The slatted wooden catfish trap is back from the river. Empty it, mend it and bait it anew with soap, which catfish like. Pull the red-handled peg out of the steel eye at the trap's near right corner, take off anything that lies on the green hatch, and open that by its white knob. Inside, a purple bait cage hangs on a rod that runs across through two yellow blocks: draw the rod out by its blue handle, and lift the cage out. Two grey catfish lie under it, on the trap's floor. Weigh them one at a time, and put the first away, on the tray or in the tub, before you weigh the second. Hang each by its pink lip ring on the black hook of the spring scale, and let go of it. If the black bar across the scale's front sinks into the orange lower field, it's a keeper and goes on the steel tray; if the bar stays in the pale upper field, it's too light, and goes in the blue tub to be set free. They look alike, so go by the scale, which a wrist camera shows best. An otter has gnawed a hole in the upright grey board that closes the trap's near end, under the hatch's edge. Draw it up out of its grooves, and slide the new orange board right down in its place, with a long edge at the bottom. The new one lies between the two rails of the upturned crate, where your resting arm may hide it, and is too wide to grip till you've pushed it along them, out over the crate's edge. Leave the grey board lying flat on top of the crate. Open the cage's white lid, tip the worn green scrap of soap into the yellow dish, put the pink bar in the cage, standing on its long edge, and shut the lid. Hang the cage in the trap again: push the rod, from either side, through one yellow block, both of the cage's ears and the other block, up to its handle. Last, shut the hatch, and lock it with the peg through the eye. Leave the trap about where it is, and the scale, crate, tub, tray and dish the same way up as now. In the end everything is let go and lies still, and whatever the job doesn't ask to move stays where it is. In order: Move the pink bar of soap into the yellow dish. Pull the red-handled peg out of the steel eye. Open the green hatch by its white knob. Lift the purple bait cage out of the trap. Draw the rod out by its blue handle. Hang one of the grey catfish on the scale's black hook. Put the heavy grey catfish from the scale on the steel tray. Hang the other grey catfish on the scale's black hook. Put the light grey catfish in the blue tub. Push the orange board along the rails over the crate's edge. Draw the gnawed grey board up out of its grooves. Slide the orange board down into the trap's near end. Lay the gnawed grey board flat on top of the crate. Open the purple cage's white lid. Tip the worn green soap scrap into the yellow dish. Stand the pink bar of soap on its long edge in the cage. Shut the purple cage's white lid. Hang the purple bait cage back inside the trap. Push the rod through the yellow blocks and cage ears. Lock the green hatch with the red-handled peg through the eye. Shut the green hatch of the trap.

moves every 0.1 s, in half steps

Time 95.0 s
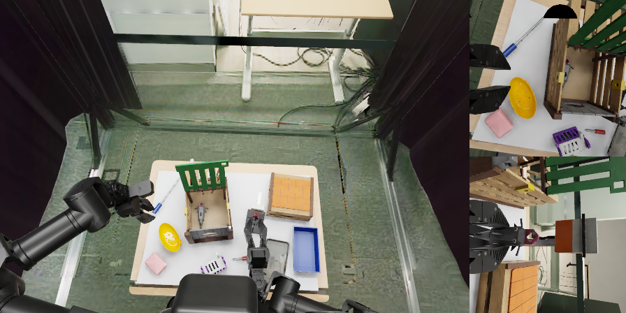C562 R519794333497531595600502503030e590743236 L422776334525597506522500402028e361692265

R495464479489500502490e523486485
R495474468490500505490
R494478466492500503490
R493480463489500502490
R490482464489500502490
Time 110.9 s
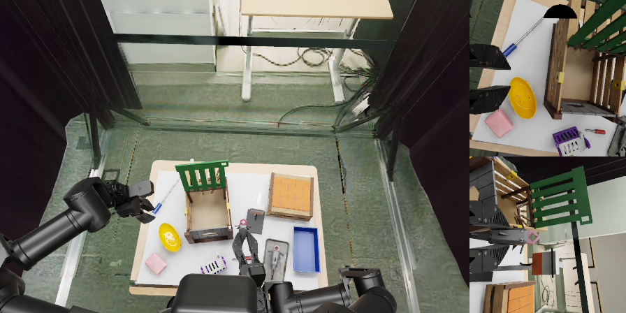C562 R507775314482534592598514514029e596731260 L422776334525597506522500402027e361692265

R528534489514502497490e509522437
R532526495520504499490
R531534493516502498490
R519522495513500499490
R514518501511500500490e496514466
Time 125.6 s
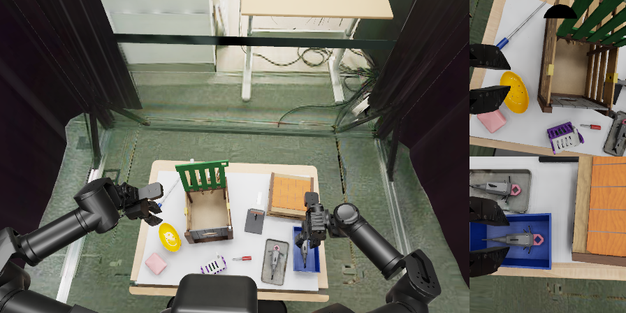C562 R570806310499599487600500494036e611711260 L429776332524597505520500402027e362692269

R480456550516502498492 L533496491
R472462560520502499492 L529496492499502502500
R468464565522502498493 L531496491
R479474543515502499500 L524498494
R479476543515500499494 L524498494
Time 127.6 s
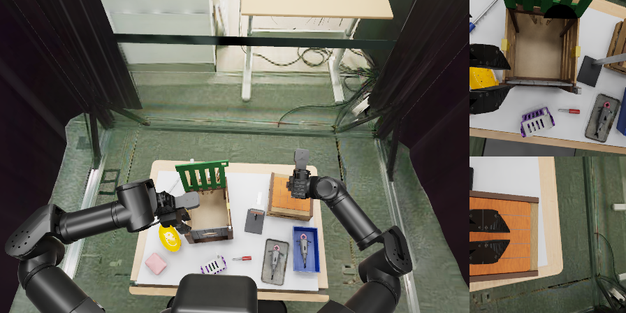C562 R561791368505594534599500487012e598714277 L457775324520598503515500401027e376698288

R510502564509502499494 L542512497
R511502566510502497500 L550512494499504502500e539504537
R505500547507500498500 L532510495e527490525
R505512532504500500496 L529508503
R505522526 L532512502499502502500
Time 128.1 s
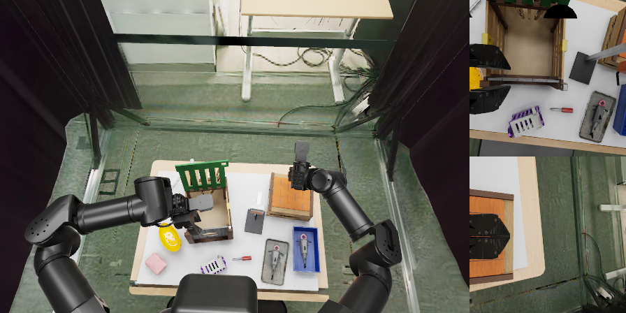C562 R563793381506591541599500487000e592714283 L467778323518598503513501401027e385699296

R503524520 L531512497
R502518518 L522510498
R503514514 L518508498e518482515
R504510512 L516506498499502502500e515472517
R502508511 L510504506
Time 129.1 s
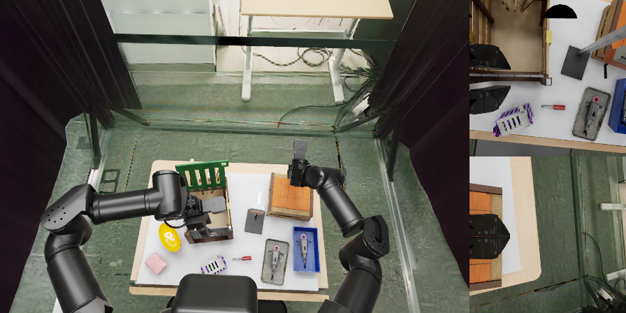C562 R564800387506591541599500487000e586714288 L475781323517598502511500401027e393696302

Re500508496
hold
hold
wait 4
R501506503502502501500
R503512503
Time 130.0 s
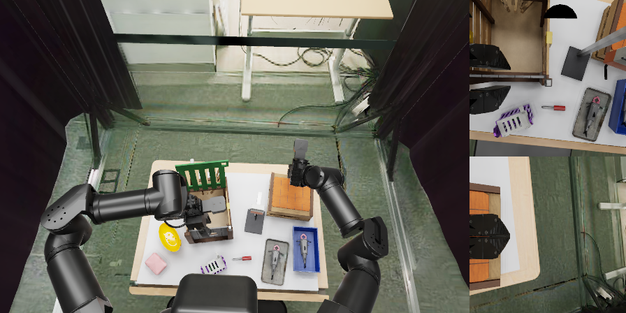C562 R564800387506591542599500486000e585716287 L475781323517598502511500401027e393695302

R501516503
R499510502
R498510499
R500510500
R500514500
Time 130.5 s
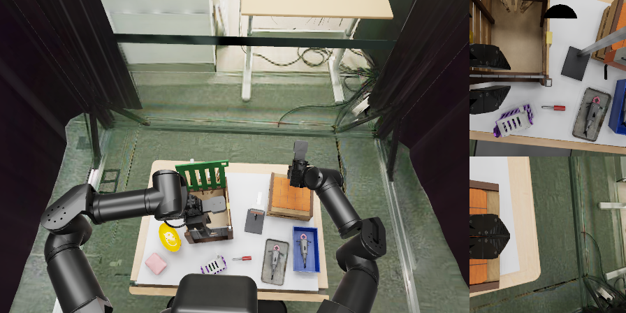C562 R564803388506591542599500486000e584716287 L475781323517598502511500401027e393695302

R498514499
R498512499
R499512497
R500500500
R500500500
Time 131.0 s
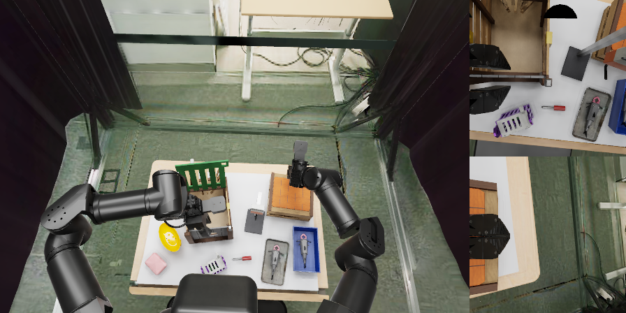C562 R564803389506590542599500486000e584717288 L475781323517598502511500401027e393695302

hold
hold
R496500488
R495500474
R495502464
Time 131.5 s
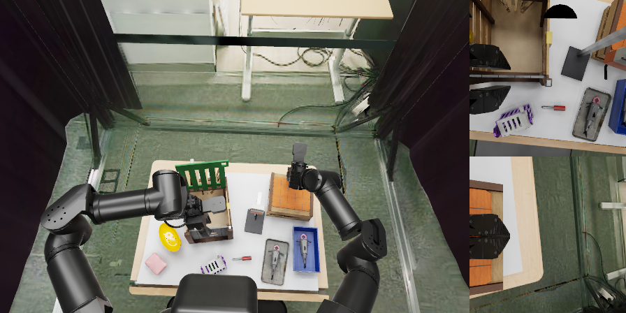C562 R563803385506591542599500486000e586717286 L475781323517598502511500401027e393695302

R494500459
R494502455
R495502453
R493502452
R492502454
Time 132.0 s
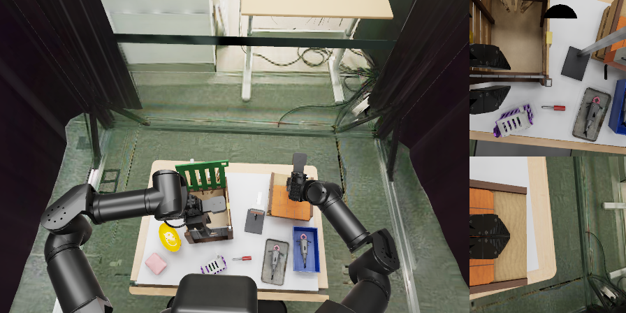C562 R562803374506591542599500486000e593720278 L475781323517598502511500401027e393695302

R496502473
R500470496
R503434510
R502444518
R502476511e501502498
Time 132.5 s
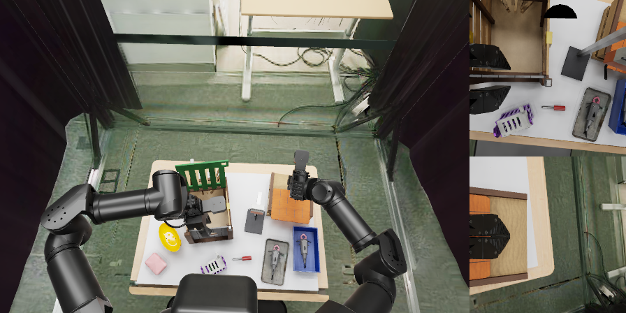C562 R562795374506591542599500486000e596718277 L475781323517598502511500401027e393695302

Re498510493
hold
hold
hold
hold
R500494489507494494514 L499512502
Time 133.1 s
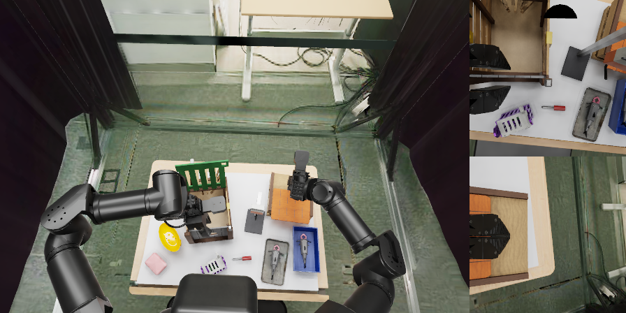C562 R562795373506590543599499486001e596719275 L475781323517598502511500401027e393695302

R500488477511486487506 L501524503500502500500
R502488467511484483505 L500530500
R503490465511484483500 L499532497e505494504
R499492463510482485500 L499532497e505494504
R501492464510482485500 L496532500
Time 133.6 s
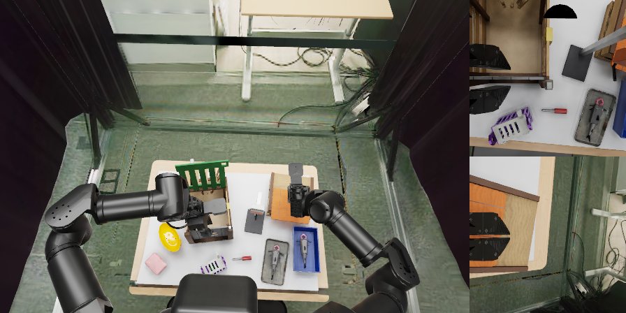C562 R563791366512583554599485500005e603718268 L476788324518598502510500401027e394696302

R500490466510482485506 L497534501
R499492463510482485506 L500538496
R499492463511482483508 L498524493497502501474
R499492463510484485505 L498508495497502501474
R499492463510484485506 L501500498500500500483
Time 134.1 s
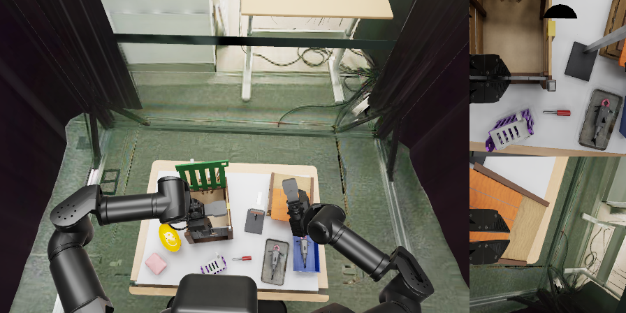C562 R563788359515576564595472511012e608715261 L475793324517599501509500400005e395698302

R501492464511482483500
R499492463508482484505
R499492463508484484500
R499492463510484485505 Le501488503
R498496461510482485500 Le501486503
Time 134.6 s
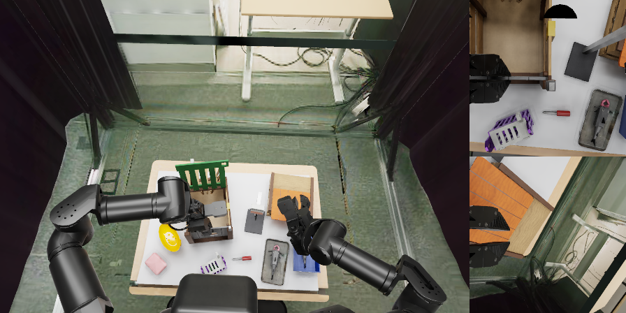C562 R564784351516564575586454522020e613711254 L475793324517599502510500400005e395696303

R498498461509480482506 L499482502
R496502460509480482500 L499464502
R493506457511480483500 L502444501
R490510453512480481500 L501436503
R489516455509482482500 L501428503
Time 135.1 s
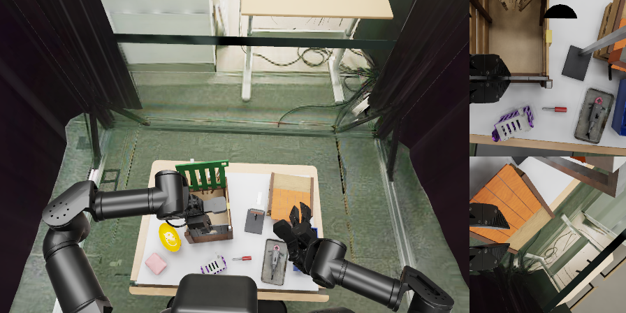C562 R563782344512553584573438529024e616708248 L475784324517599501510500400005e394692303

R490516460508484484500 L499426502
R491514467507486488500 L502432501
R490516466507486488500 L502432501e498446499
R490516466508484484500 L501428503e499436497
R490520464507484483500 L500432504
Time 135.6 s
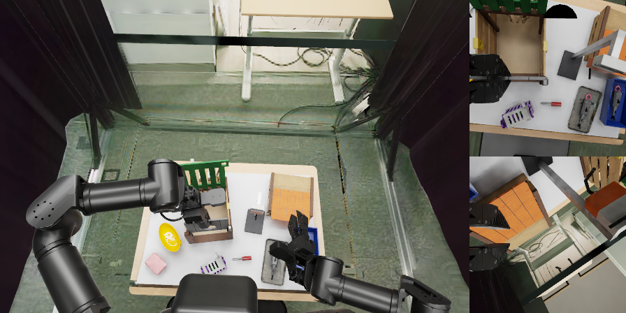C562 R560784335505542591557424532024e616709244 L475764324517599501510500400005e393679302

R490520464508484484500 L499434502
R490520464508484484500 L500430500
R490522464508486486500 L502432501e502440490
R490522470508484484500 L489448479501502487496e458458464
R490526470509482482500 L474462456500502478496
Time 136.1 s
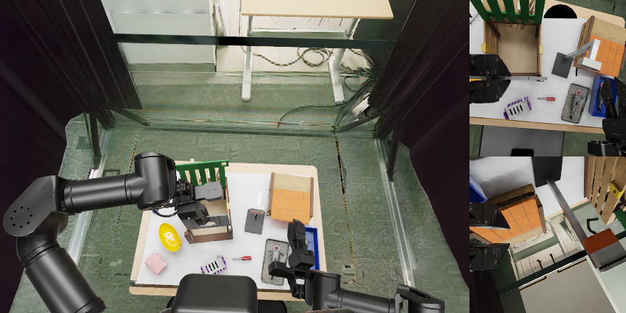C562 R557787329497532595540414530024e616711242 L474749321523597502509500400005e388670297

R493524474508486484500 L468474451499502480496
R492530482509482482500 L478482453501506475496
R489536489512478479500 L478488453502506467496
R494546498514476475500e485530494 L476506452499506465496
R493546508514476475500e483534500 L480520458499506465496
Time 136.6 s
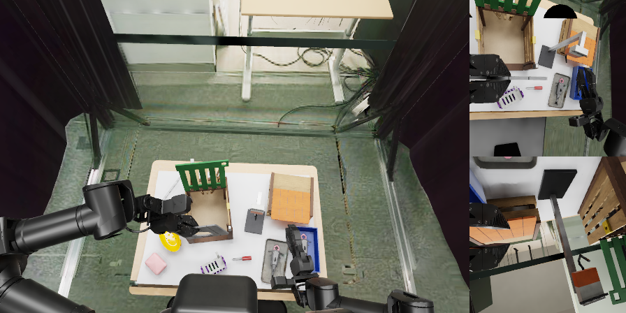C562 R554795327484521596517404524024e613716242 L468746312549587502504500400005e365679274

R499550514514478475500 L482528459496504466496
R495548519516476476500 L482530457496504466496
R498530512510486487500 L481528460497506464496
R501512503 L482528459496506466496
L481528467494502470496
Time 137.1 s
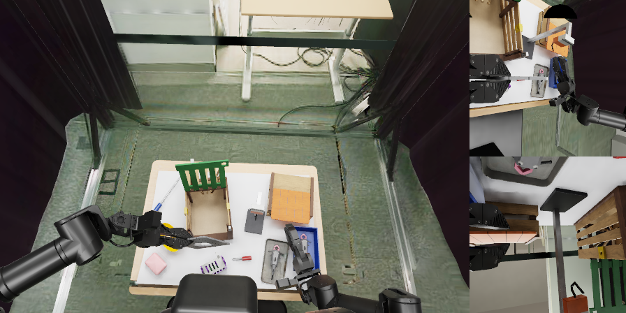C562 R553802329474516595503401517024e610721243 L464751303574568499499501400005e356689248

L485524473495502474496
L485520479497502480496
L491514486496502488496
L492512488497500490496
L494508489498502489496
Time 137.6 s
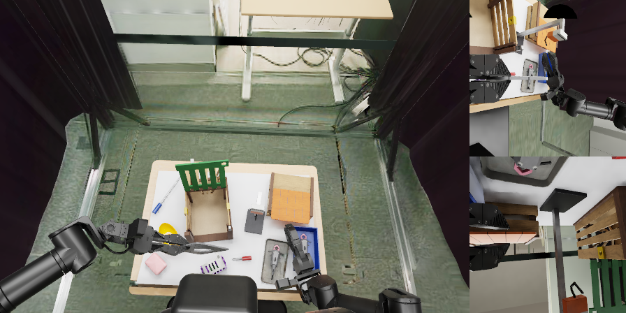C562 R553802329474516595503402517024e610721243 L462754300582556498497501400005e355691242

L492512488498502489496
L492512488499502487496
L492512486499502487496
L492512488497500490496
L497506492
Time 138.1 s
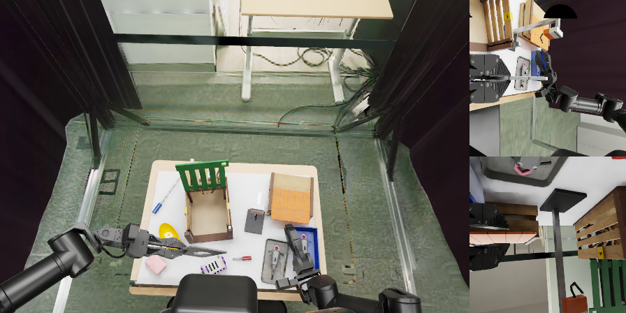C562 R553802329474516595503402517024e610721243 L460756298588547497496501400005e355691242

L500504496
hold
hold
R496504522
R490508543
R488504549
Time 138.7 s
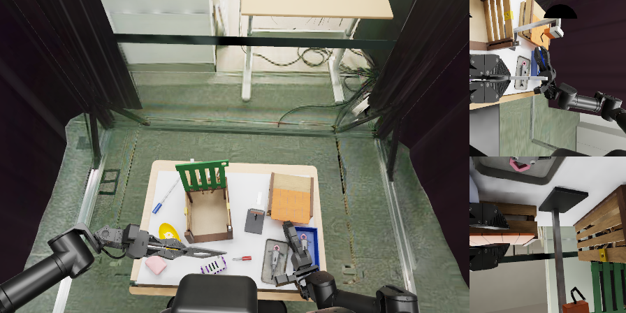C562 R552803333474516595502402518024e609723245 L460756297588547496496500400005e355692242

R492502544
R493504536
R493502534
R497500520500502500475
R501498509500502500475
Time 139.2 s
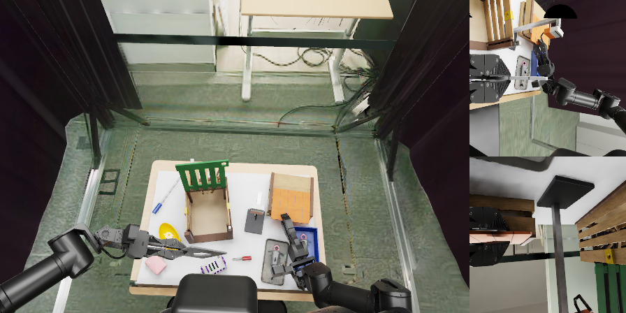C562 R550803341474515595503401516012e606725248 L460756297588547496496500400005e355692242

R501500503498502499484
R500506500497500501493
R501508498497500501493
R503508497496502499493
R501480496
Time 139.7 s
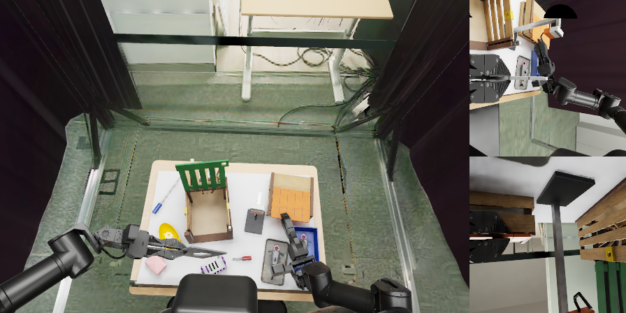C562 R550802341474515595502401516007e607724248 L460756297588547496496500400005e355692242

R502452494
R501418486
R500394477499500502495
R499426487501500503495
R500474500502500501495
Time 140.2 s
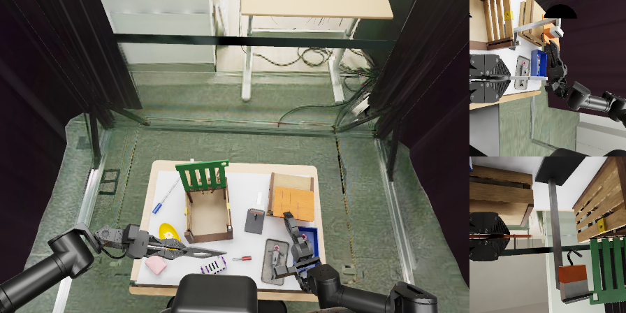C562 R550786338474517595503402518006e615712244 L460756297588547496496500400005e355692242

R499496502
R501496503
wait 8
R496486481486498499495
R493472463468496498495
R494462455464496499495
R492460454464498499495
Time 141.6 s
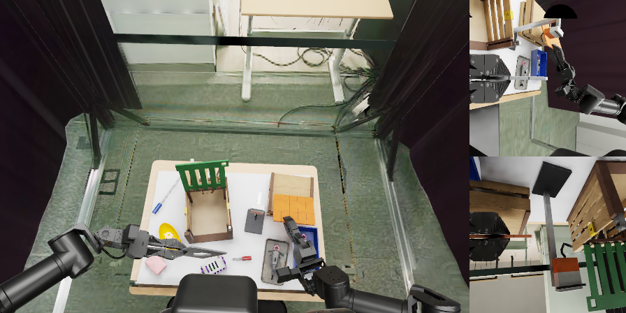C562 R549781330473538588501408540006e620700240 L460756297588547496496500400005e355692242

R492458454466498500495
R491456456465496501495
R492458458466496500495
R491454462466496500495
R484456464466496500495
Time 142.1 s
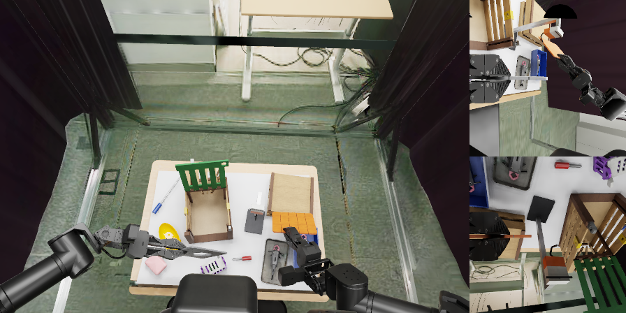C562 R546773318470566568499428569006e623681233 L460756297588547496496500400005e355692242

R479452471468496498495
R466452476468496498495
R457452483468496498495
R441450492468496500495
R432448499470496501495
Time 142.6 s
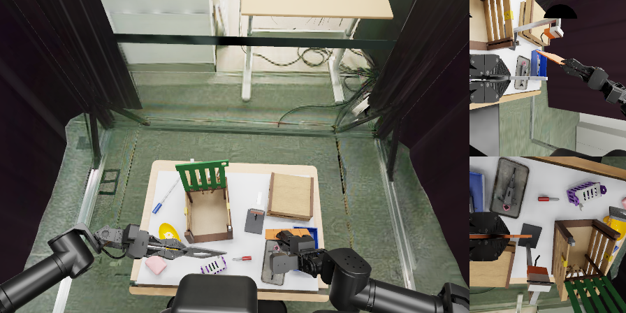C562 R539765310471586543496454589006e623680236 L460756297588547496496500400005e355692242

R424446507473494503495
R425452510476494501495
R442462512484496502495
R438466510484496502495
R435472507478498500495
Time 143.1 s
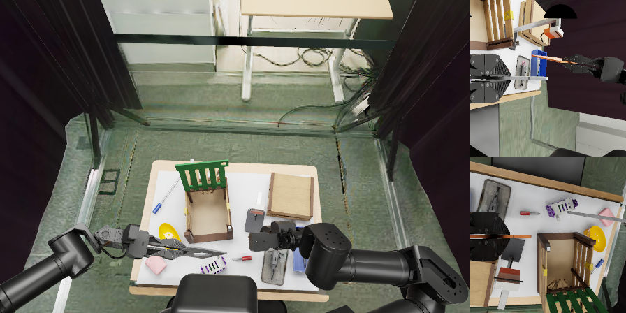C562 R522756309470594518493479597006e613696266 L460756297588547496496500400005e355692242

R434472509482496502495
R435478511487498501495
R432486514489498500495
R430488509489496500495
R437490519492500499495e441456565
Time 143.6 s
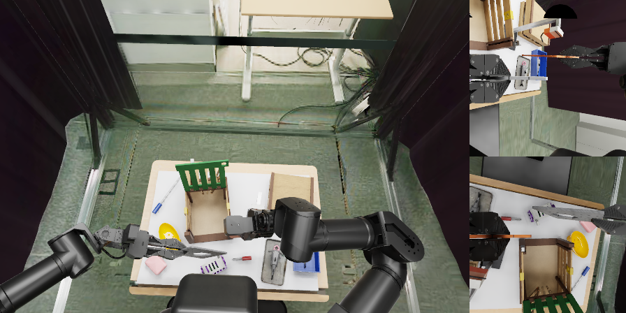C562 R506752311469595507491490599006e597697287 L460756297588547496496500400005e355692242

R435490524
R430494525496500500495
R457498511
R458500509494498498495
R443500514494498498495e444472534
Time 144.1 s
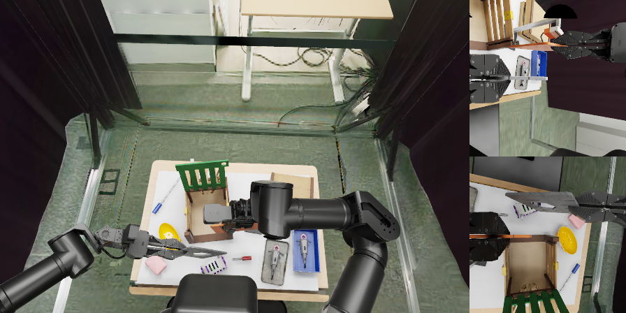C562 R490750316469595503491494599006e582692298 L460756297588547496496500400005e355692242

R429498517494498498495e435468535
R460500515
R457500511
R447502514496500500495
R444500512e452462518
